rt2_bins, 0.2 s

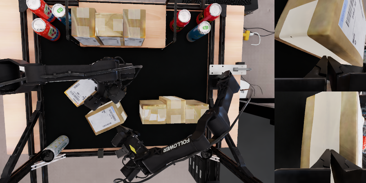R -202 53 99, 52 65 -54, 29 47 84, 0. L -92 109 105, -72 14 -69, -53 54 66, 0. Camera 6 6 751, -8 -7 -99, 0 -100 7

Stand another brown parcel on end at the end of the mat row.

0 126 128 130 122 118 134 255 127 130 130 119 127 128 255
